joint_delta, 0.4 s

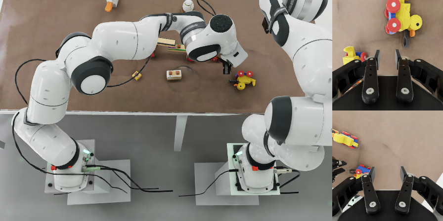R joints -21 -26 13 -134 9 114 -33, 442 -438 219, 10 3 -99, 36 -93 1, 56. L joints -43 35 -30 -87 20 134 22, 348 -282 81, 9 -27 -96, -99 9 -12, 32. Camera -275 -21 1153, 36 0 -93, 1 -100 0

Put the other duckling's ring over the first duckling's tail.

R494484507482512515501501 L451456531430559544400500
